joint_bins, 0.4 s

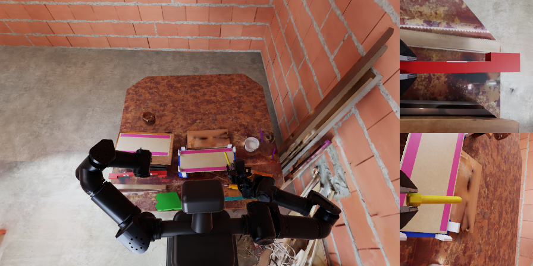R joints 15 -74 15 -153 -84 23 -53, 339 -177 173, 77 22 -60, 27 -96 -2, 17. L joints -131 40 -160 -128 -125 -56 25, 344 369 108, -1 34 -94, 100 2 -1, 16. Camera -90 4 1328, 49 -1 -87, -4 -100 -1

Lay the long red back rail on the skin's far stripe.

128 128 128 128 128 128 128 0 112 135 128 119 118 123 145 0
